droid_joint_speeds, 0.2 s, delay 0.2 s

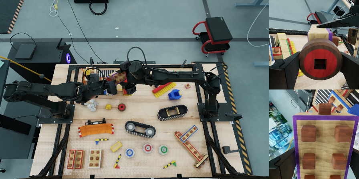R joints -11 110 95 -15 13 127, 145 99 244, 36 78 -51, -65 -18 -74, 63. L joints -1 67 54 -27 -43 -63, 109 139 263, 69 -57 -45, -35 -80 49, 51. Camera -304 19 1016, 43 -1 -90, -1 -100 0

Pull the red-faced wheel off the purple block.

[-0.04, -0.03, -0.11, 0.10, -0.05, -0.02, 0.72, -0.07, -0.04, 0.02, -0.11, -0.05, -0.07, 0.86]
